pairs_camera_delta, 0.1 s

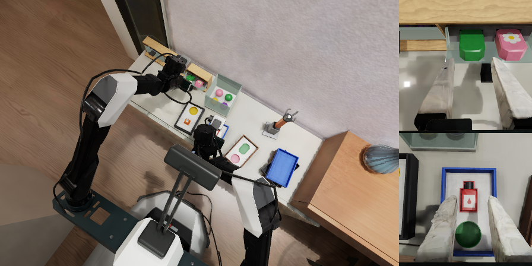R 65 -7 829, 34 -44 83, 88 45 -13, 34. L -59 -233 898, 36 -32 88, 83 54 -15, 40. Camera 888, 0 -25 -97

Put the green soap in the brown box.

R: position x=+0 y=+0 z=+0 grip=+1 | L: position x=+5 y=-5 z=+11 rotation rx=+0.9 ry=+0.5 rz=-0.1 grip=+1
